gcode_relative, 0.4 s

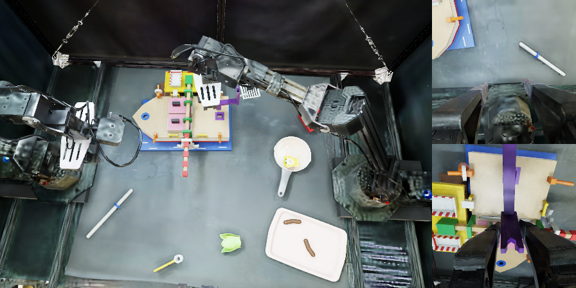R 199 29 176, 3 -3 -100, -98 -18 -2, 22. L 9 276 236, 0 -17 -99, -100 0 0, 44. Camera -208 -18 899, 35 2 -94, 6 -100 0

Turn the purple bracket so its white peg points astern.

T1 G91 G1 X0.0 Y0.3 Z-11.9 A0.1 B0.0 C-2.8 S10.3
T2 G91 G1 X0.0 Y0.0 Z0.0 A0.0 B0.0 C0.0 S45.1
